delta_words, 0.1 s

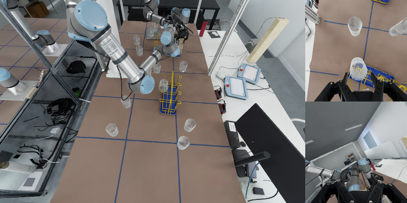R 200 481 1155, 35 -3 94, 82 50 -29, 88. L 317 808 1357, 0 100 1, -100 0 -9, 79. Camera 1004, 1 82 57, 100 -1 0

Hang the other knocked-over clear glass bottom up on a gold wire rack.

R tipaway 0 L right 1 up 1 away 1 close 1
